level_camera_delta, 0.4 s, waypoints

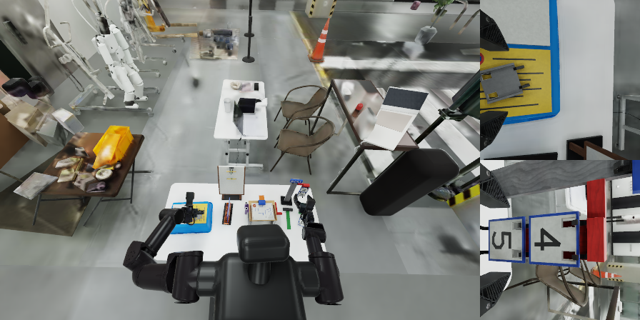R 479 1257 667, 10 34 93, 99 0 -10, 79. L -285 1265 535, 1 90 44, 100 -1 -1, 77. Camera 1420, 1 79 62, 100 -2 0

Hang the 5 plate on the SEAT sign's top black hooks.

R499501502500501500464 L500500500502500500501
